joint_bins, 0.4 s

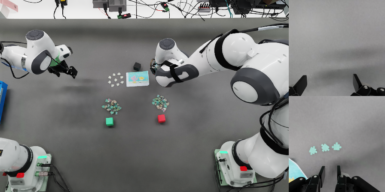R joints 40 30 -2 -120 -5 151 76, 465 -156 37, 7 -1 -100, -52 -85 -2, 27. L joints -2 10 -12 -142 5 152 -11, 459 396 83, 0 0 -100, -14 -99 0, 89. Camera -80 -29 1024, 40 -3 -92, -3 -100 2

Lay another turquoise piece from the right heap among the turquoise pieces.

147 119 125 114 139 131 185 78 128 128 128 128 128 128 128 255
